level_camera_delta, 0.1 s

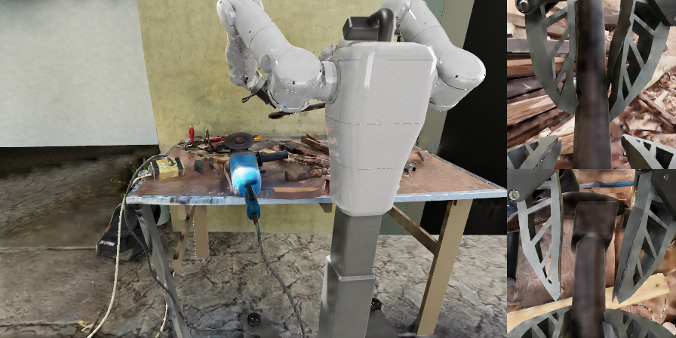R 181 151 1180, -60 79 -13, -20 0 98, 20. L 149 161 1174, 77 64 6, 17 -11 -98, 37. Camera 402, 0 33 94, 100 0 0

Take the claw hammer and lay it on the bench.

R500500500500500500480 L500500500500500500463
